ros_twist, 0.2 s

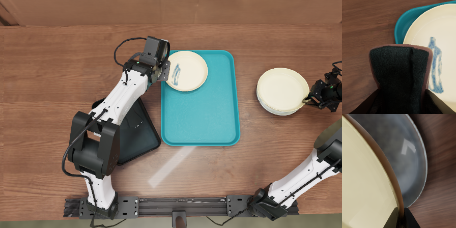R 356 -454 85, 13 28 -95, -55 -78 -30, 4. L 484 77 117, 53 -14 -83, -23 -97 2, 37. Camera 51 32 900, 31 0 -95, -1 -100 -1

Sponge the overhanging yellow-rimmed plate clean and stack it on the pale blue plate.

right_twist: {linear: {x: -0.009, y: -0.057, z: -0.077}, angular: {x: 0.05, y: 0.03, z: -0.03}}
right_gripper: {position: 0.000}
left_twist: {linear: {x: 0.000, y: 0.000, z: 0.000}, angular: {x: 0.00, y: 0.00, z: 0.00}}
left_gripper: {position: 0.000}
